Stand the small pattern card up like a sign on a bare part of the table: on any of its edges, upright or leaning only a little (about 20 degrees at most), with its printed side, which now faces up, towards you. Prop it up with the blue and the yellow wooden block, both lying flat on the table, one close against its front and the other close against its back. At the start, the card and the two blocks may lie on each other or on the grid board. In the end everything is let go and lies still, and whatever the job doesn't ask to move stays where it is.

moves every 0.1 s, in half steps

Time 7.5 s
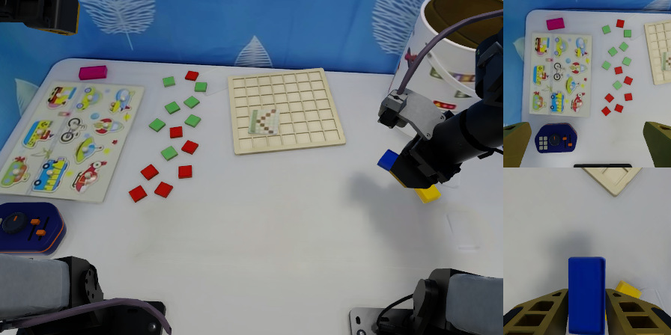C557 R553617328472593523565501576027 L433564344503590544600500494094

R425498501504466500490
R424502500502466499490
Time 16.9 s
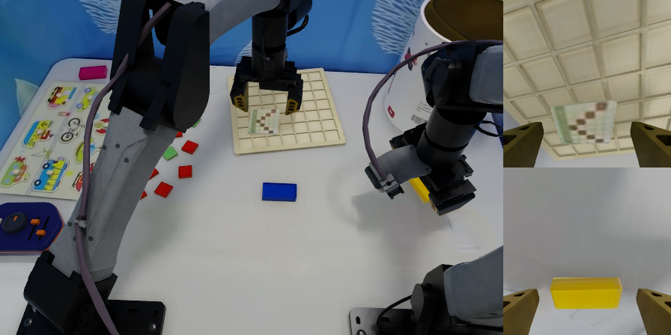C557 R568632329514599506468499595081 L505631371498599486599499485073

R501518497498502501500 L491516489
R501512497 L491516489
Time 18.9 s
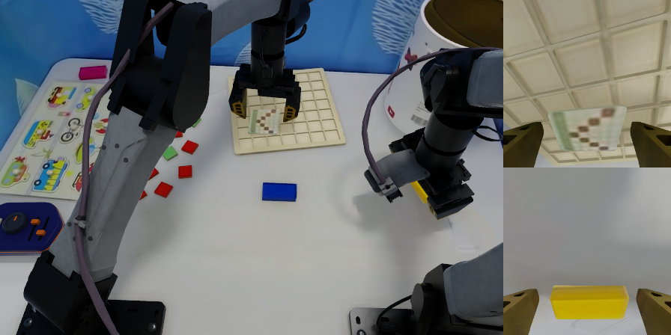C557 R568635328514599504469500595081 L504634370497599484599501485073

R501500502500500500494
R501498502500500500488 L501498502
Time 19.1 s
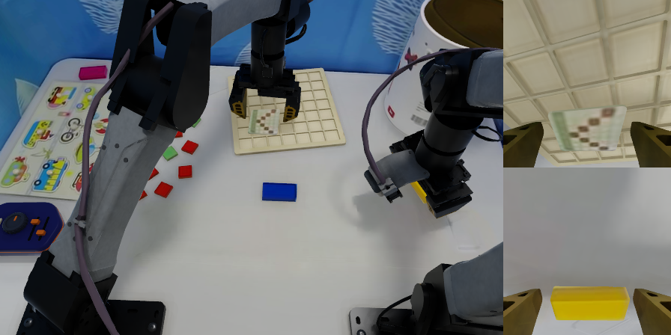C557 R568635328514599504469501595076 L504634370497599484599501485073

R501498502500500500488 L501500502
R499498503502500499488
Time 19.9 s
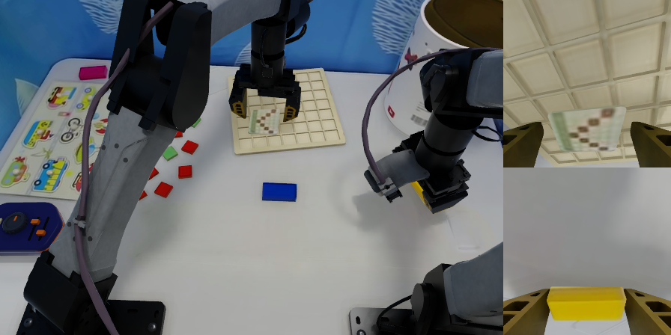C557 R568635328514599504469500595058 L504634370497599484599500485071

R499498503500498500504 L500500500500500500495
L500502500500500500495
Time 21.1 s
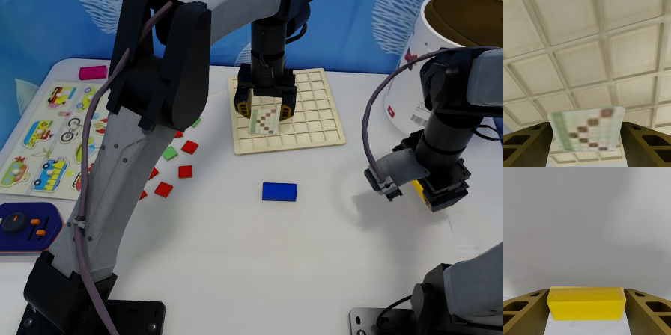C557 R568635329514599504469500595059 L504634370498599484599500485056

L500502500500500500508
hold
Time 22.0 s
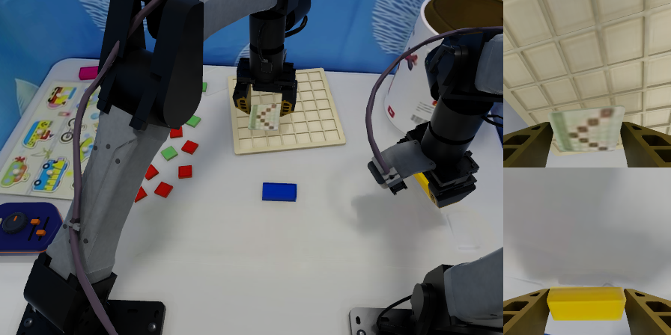C557 R568629327514599501471503596059 L504630370499599487599499485056

R482466508508548498500 L496440477547498498500
R480480505506556499500 L489460465549496502500
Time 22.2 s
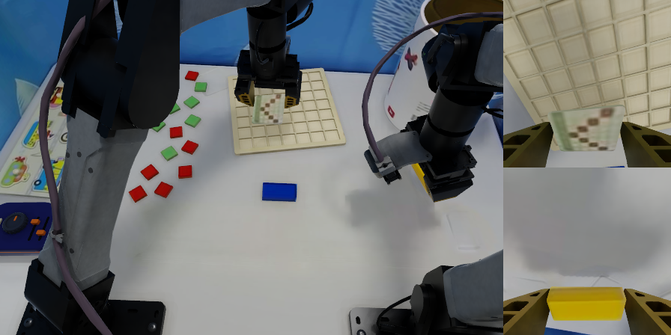C557 R566625329514599502483501599059 L506623368505600506599496484056

R479484500503562498500 L482476460547494506500
R479486500502564499500 L477482463548492507500
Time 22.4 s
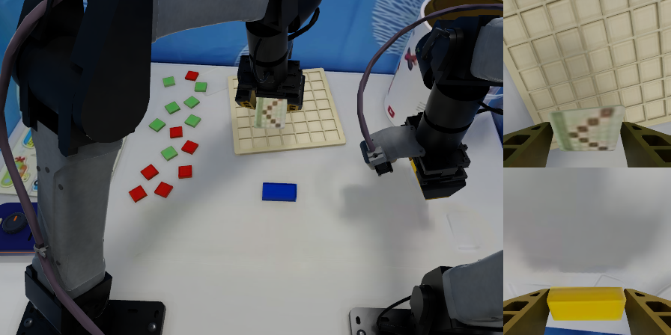C557 R564624329515599500497500600059 L507622365507598518599496483056

R479486500502564499500 L474480466549490509500
R479488500502564499500 L475478468551490508500
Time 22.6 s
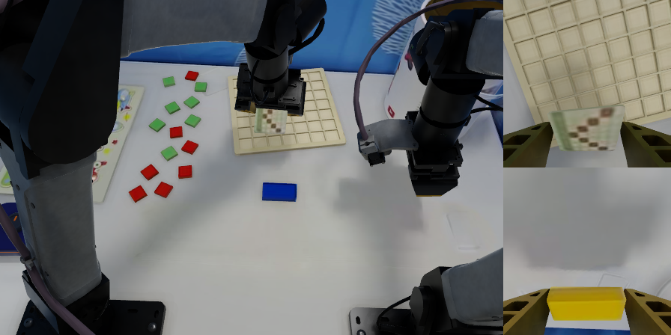C557 R563623329515599498511500599059 L507620362508595531599497483056

R478490501502564499500 L474476471552488507500
R476490502502566499500 L473476472553488504500
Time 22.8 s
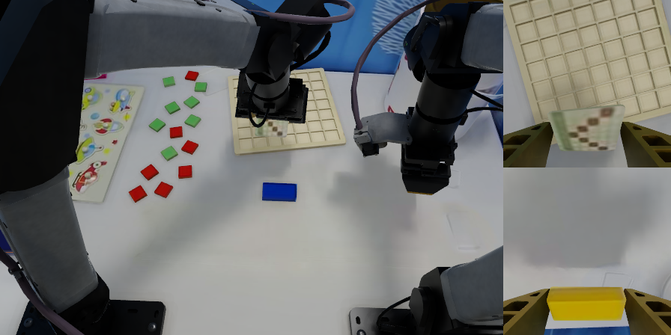C557 R561622329515599496526500597059 L507618359509589544599498483056

R475490500502566499500 L471476473553488504500
R476490502502566499500 L469476474554488506500
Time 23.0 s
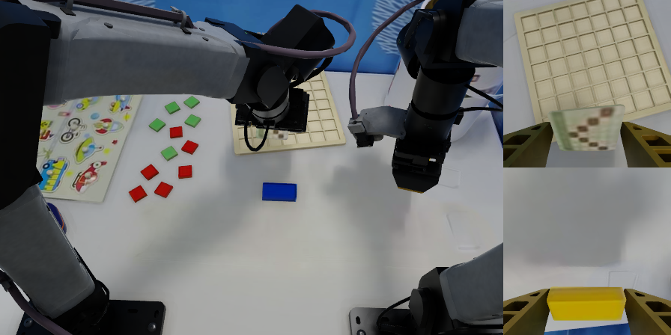C557 R560621329515599494540499592059 L508617356511582556599498483056

R476490502502564499500 L469478474554486506500
R477492504501564502500 L468478472554486506500
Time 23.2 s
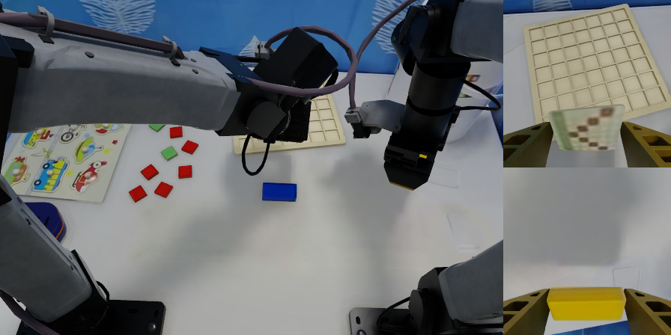C557 R559620330515599493550499587059 L508615354512575565599498483056

R474492503501564502500 L466478473554484506500
R473492506501564502500 L466476473554484506500
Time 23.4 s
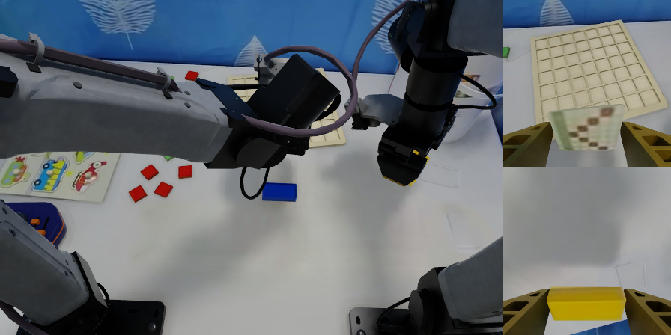C557 R557619330514599491564498576059 L508614350513563577599499484056

R472494507501564502500 L468478472556484505500
R466492517500560504500 L470480471557484507500
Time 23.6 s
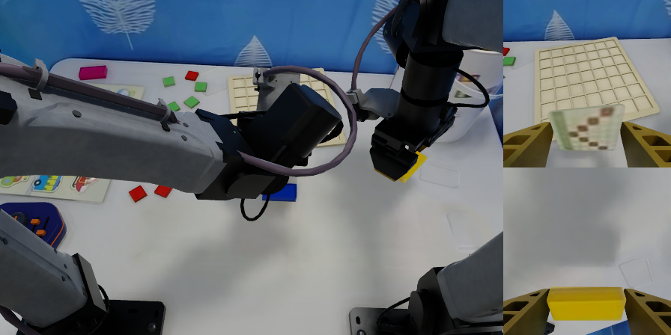C557 R556618331514598489572497569059 L509612349514554583599497485056

R461490524500556504500 L469484469556484510500
R455488546500552504500 L469492469546484513500
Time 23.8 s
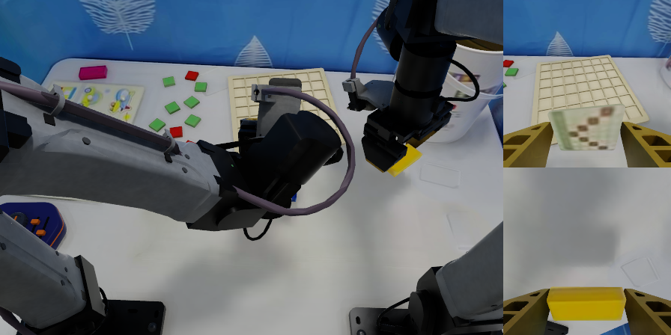C557 R554617334512599488582497557059 L510608345516536592599493485056

R452490562500552504500 L468510468537482520500
R456494564500548504500 L470524471527484524500
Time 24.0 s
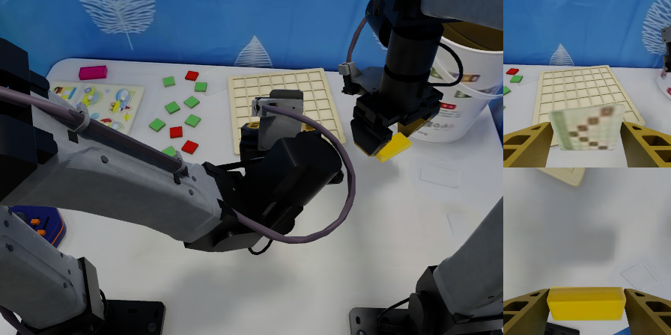C557 R550616340510599487588497547059 L511608342515527595599494486056

R447498556499546503500 L476540465524484521500
R436502550499546503500 L482552460523486519500
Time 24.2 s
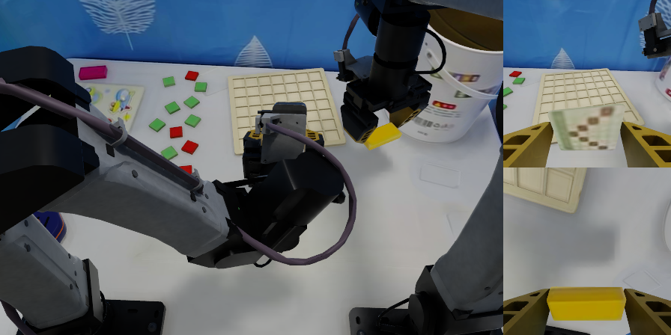C557 R547616346509599486592497539059 L512609340514520597599494487056

R436504541499542503500 L480556461518486520500
R429508524499540503500 L472556475511486524500
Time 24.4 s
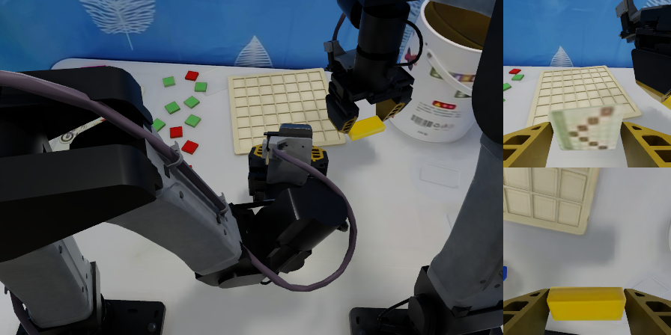C557 R542616350508599486595497530059 L513613336513517598599497487056

R419512511498540504500 L468550488508488518500
R407514507498538504500 L471552493504490516500
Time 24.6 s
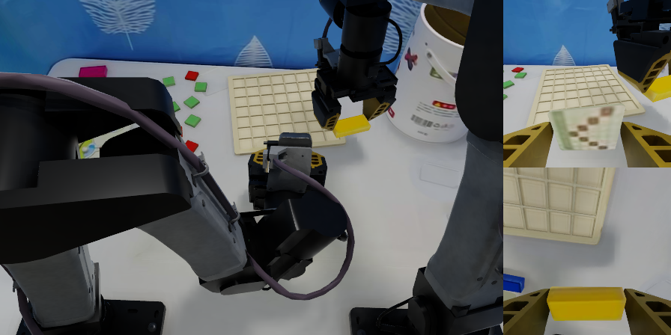C557 R538617351507599487597497525059 L512615336511515598599497489056

R428514502498532504500 L472548495503492517500
R429514501497534502500 L475532496501492513500
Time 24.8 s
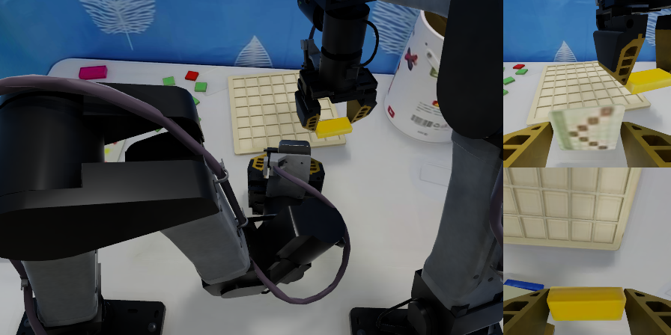C557 R530618351505599486598497517059 L512619336510515598599499490056

R424516504498534501500 L477520497501492511500
R410518503498536501500 L477516497501494511500
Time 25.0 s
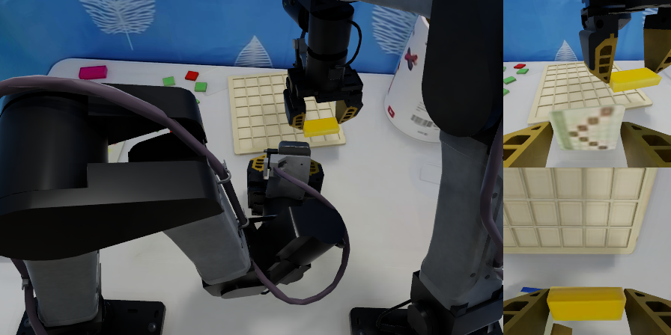C557 R524619352505599486599497511059 L511619336510516598599500490056

R427516498497530502500 L479514496503494510500
R440526492498528504500 L479514496503494510500
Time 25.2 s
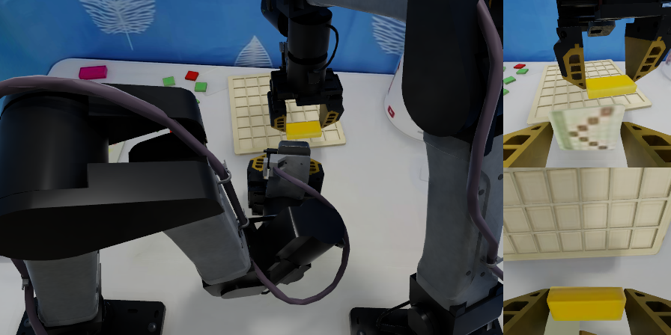C557 R518621352504599485600497505059 L511619336510515598600500490056

R451532491499524503500 L479516496501494511500
R454538487497520502500 L482512496500494509500
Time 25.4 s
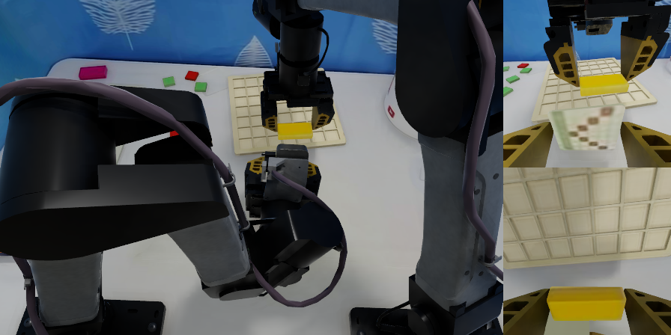C557 R514622353502599487600498501059 L510620335508515599600502491056

R463538480494516501500 L488506500501496506500
R477540476493512499500 L493504499
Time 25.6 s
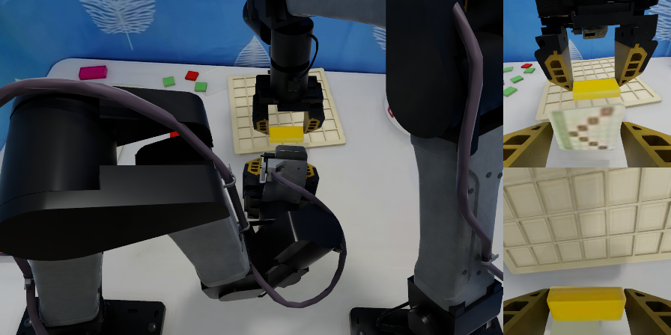C557 R512623353502599487600498499059 L509621335507515599600504492056

R487538473493510499500 L496502500
R492540470492506498500
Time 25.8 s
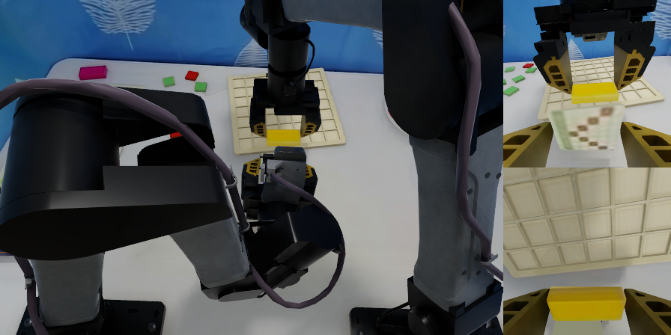C557 R511625352501599487600498497059 L508621335506515599600505493056

R495538471492506498500
R496536472493504499500
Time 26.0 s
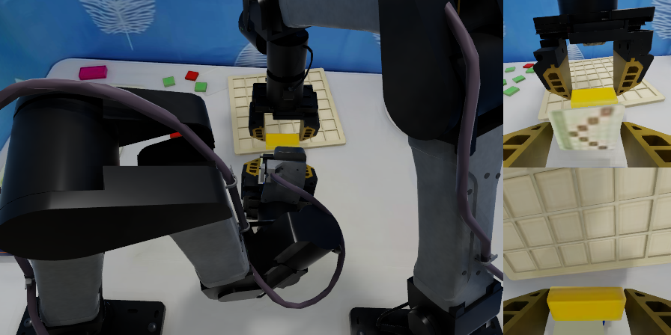C557 R510627351501599487600498496059 L508621335506515599600505493056

R496534472493504499500
R496532472493504499500
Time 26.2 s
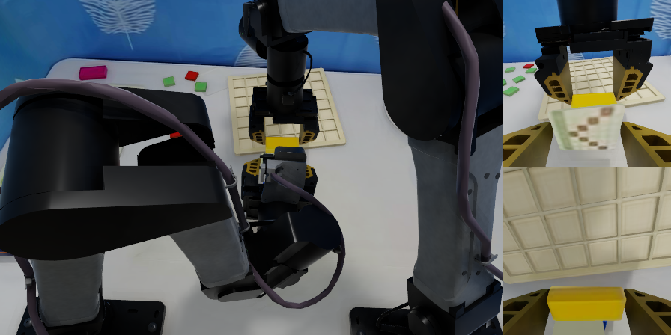C557 R510629351501599487600498496059 L508621335506515599600505493056

R494528473493504499500
R495524475493504499500
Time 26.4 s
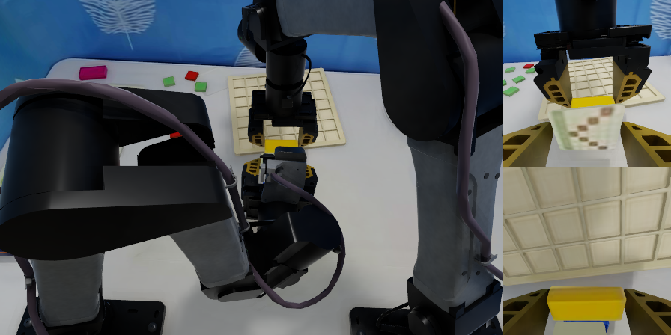C557 R510630350501599487600498496059 L508621335506515599600505493056

R497520479493502499500
R498518480493502499500
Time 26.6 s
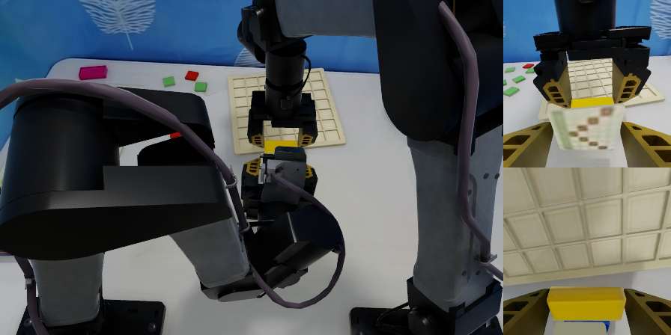C557 R510630350501599486600498496059 L508621335506515599600505493056

R498518480495502498500
R498518480495502498500
R498518480495502498500
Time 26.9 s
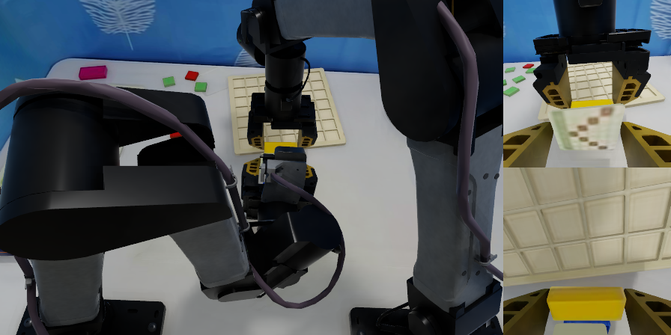C557 R510631349501599486600498496059 L508621335506515599600505493056

R498512485495502498500
R500508491
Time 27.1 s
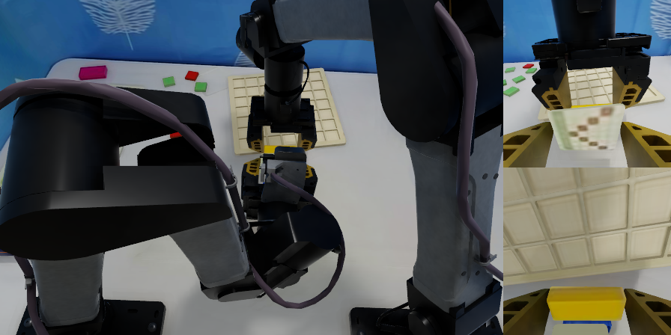C557 R510631348502599485600498495059 L508621335506515599600505493056

R500506496
R501504497
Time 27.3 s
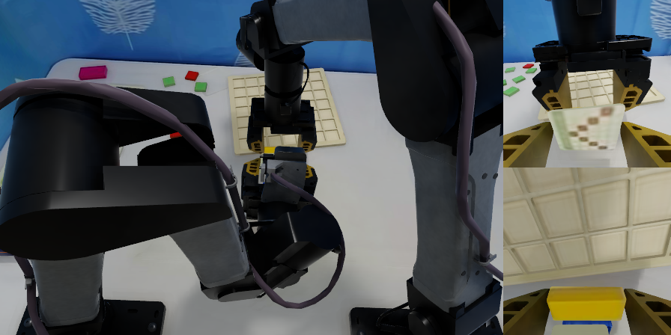C557 R510632348502599484600497495059 L508621335506515599600505493056

hold
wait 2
R499504489 L504506495
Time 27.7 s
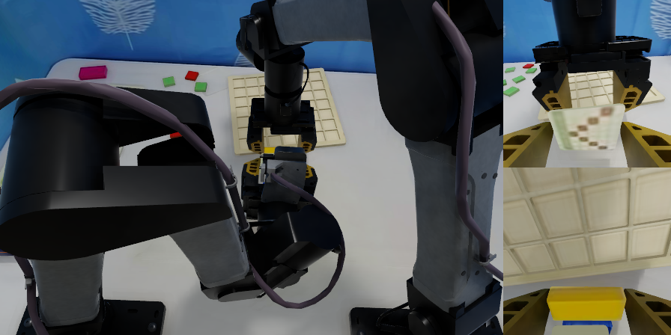C557 R510632347502599484600497495059 L508621335506515599600505493056

R499508478 L505514493
R499508470 L507520492
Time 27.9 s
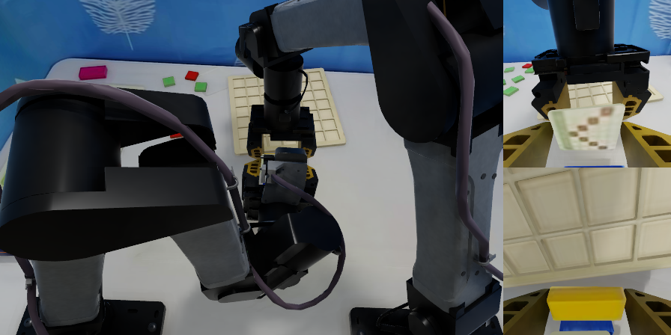C557 R510634345502598483600497495059 L509622335507515599600505492056

R498500471 L507524489
R499494478 L505518493
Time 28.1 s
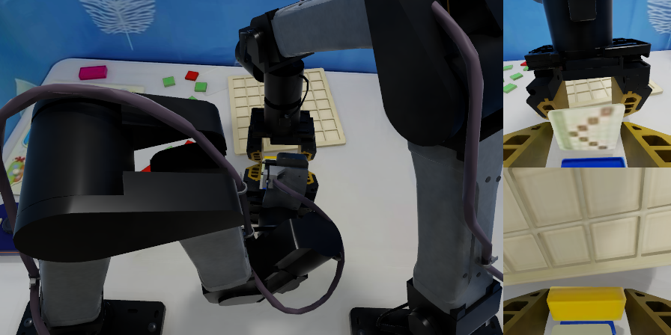C557 R509635344502599484600497494059 L509623334508515599599506491056

R500496475 L505512493502496495500
R501498474 L505508493502496495500
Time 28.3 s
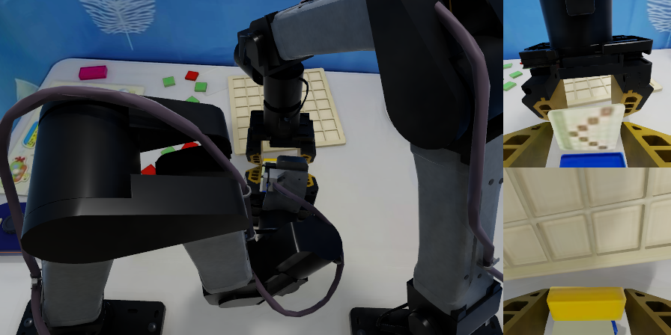C557 R509635343502599484600497494059 L509624333508516598599506491056

R501500474500498500500 L505508493502496495500
R502500471 L505506493
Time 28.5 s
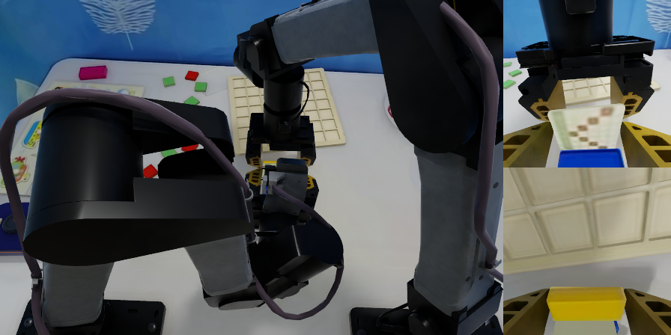C557 R509635342501599485600498494059 L509625332508515598599505491056

R503500473 L504508491
R504500470 L505506493
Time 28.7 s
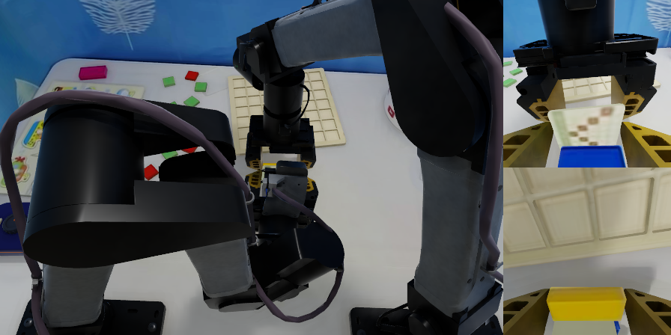C557 R509635341501599486600498495059 L509625332508516598599506491056

R504500470 L505502497
R502500476 L506502499
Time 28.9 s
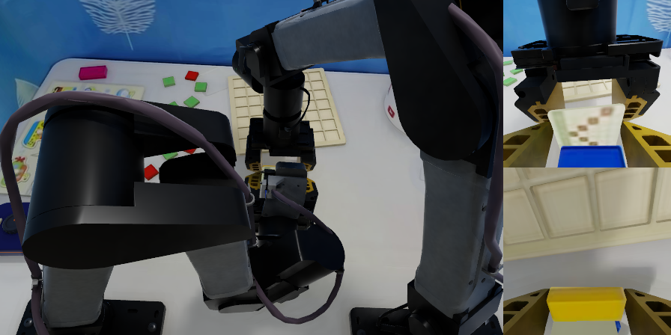C557 R509635339501599486600498495059 L509625331508515599600505492056

R504500482 L506502499
R504500486 L507502501
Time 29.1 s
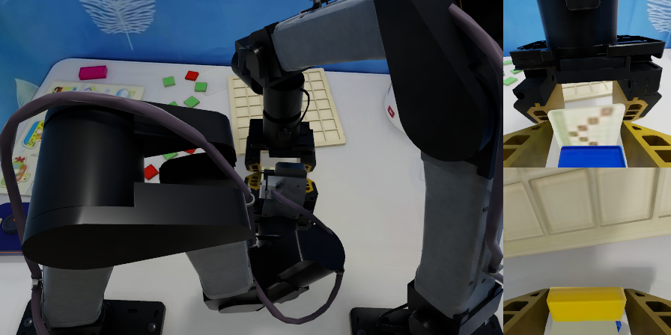C557 R509635339501599486600498495059 L509625331507515599600505492056

R504500486 L507502501
R504500486 L504502500
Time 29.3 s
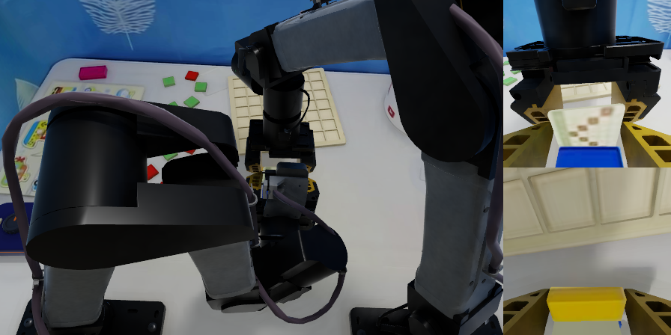C557 R509635338501599485600498495059 L509625331507515599600504493056

R505500488
R505500493
